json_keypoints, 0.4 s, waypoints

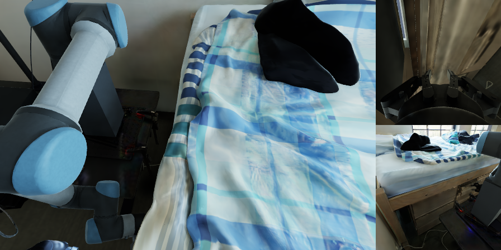R 356 -366 -405, 82 32 -47, -44 -17 -88, 46. Camera 443 -570 483, -6 61 -79, 100 9 0
{"arm": {"points": [256.9, -404.6, -348.9, 370.3, -360.9, -375.8, 341.4, -371.8, -434.2]}}

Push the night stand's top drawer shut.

{"arm": {"points": [286.5, -404.1, -351.4, 400.1, -360.5, -377.8, 371.3, -371.1, -436.3]}}
